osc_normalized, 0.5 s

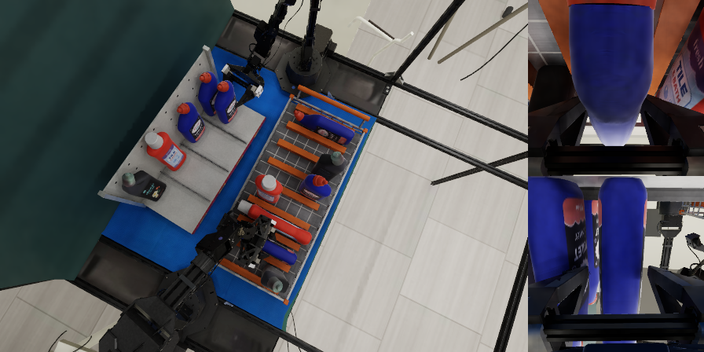R 172 -207 111, 13 97 -18, -99 13 -2, 60. L -168 187 95, -50 2 -87, -2 -100 -1, 44. Camera -139 164 1029, 9 -19 -98, -90 -44 0

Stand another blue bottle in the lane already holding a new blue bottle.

[-0.013, -0.188, 0.147, 0.002, -0.033, 0.031, -0.93, 0.024, -0.007, 0.242, -0.022, -0.020, -0.020, 1.00]
